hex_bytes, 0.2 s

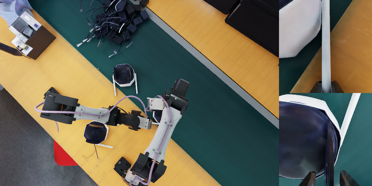R 119 856 42, -1 100 1, -1 -1 100, 21. L 12 959 -44, 68 72 -12, -18 1 -98, 7. Camera 983, -2 99 12, 100 2 0

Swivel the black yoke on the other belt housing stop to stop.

7FA8017F88037FD80DBFC800800800800800800F41
